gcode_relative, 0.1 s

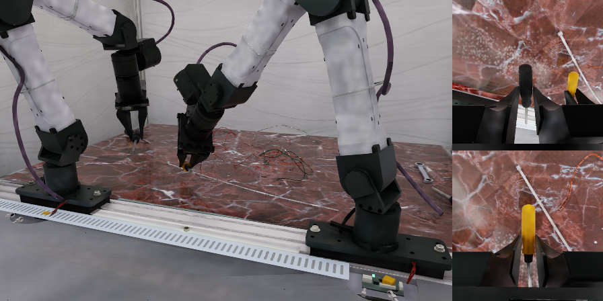R 197 111 49, 53 57 -63, 59 -78 -21, 20. L 205 254 105, 22 4 -97, 49 -87 7, 19. Camera -521 -251 311, 90 33 -28, 34 -94 -1

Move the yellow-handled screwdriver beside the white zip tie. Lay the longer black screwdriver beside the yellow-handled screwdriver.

T1 G91 G1 X0.1 Y1.0 Z-5.6 A0.2 B-0.1 C-0.2 S6.4
T2 G91 G1 X-4.3 Y-0.7 Z0.8 A0.2 B-0.1 C1.9 S6.4
